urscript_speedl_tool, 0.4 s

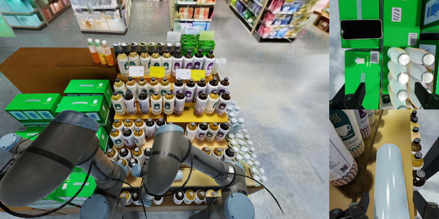R 31 1197 338, 64 76 11, 17 0 -99, 78. L -646 891 329, 0 99 11, -8 -11 99, 88. Camera 1259, 1 77 64, 100 -2 0

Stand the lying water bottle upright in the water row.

speedl(in_tool([-0.031, 0.001, 0.038, 0.00, 0.00, 0.00]), a=5) # right
rq_move(27) # right
speedl(in_tool([0.000, 0.000, 0.000, 0.00, 0.00, 0.00]), a=5) # left
rq_move(1) # left
